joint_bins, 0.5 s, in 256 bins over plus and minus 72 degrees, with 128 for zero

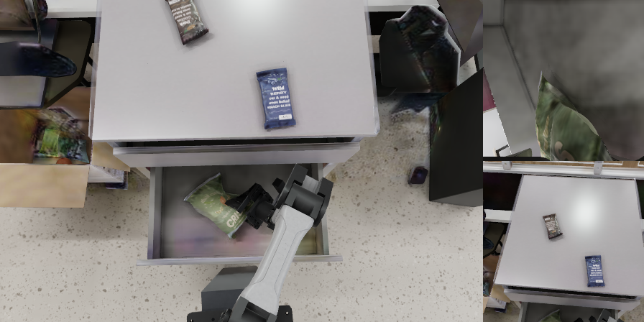R joints -32 202 93 29 -53 16, 266 1 -418, 51 62 -59, -43 -42 -80, 74. Camera 147 -13 742, 23 -2 -97, -8 -100 0

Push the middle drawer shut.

105 103 97 111 130 100 254
